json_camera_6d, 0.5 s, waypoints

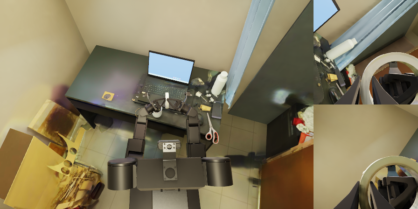R 73 -28 1155, -88 -48 -2, -1 -2 100, 15. L 53 -34 1241, 85 -52 -1, 1 3 -100, 17. Camera 1298, -1 -48 -88
{"right": {"position": [0.073, -0.028, 1.155], "rotation": [0.478, -0.878, -0.017, -0.006, -0.022, 1.000], "gripper": 0.015}, "left": {"position": [0.053, -0.034, 1.241], "rotation": [-0.523, -0.852, -0.029, 0.009, 0.029, -1.000], "gripper": 0.017}}

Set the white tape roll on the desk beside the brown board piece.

{"right": {"position": [0.073, -0.029, 1.154], "rotation": [0.478, -0.878, -0.017, -0.006, -0.022, 1.000], "gripper": 0.040}, "left": {"position": [0.054, -0.034, 1.240], "rotation": [-0.523, -0.852, -0.027, 0.008, 0.026, -1.000], "gripper": 0.006}}
